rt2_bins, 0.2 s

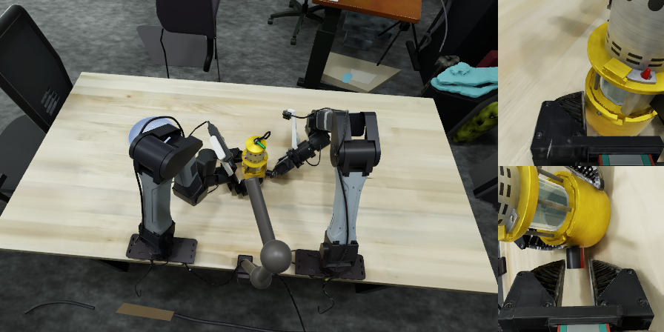R 287 -67 26, -39 74 -55, 69 -16 -70, 31. L 296 -4 28, 49 -81 -34, -86 -52 0, 84. Camera -170 -8 846, 50 3 -87, 9 -100 2

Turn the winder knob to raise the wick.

0 128 127 128 127 128 129 168 128 128 128 128 128 128 48
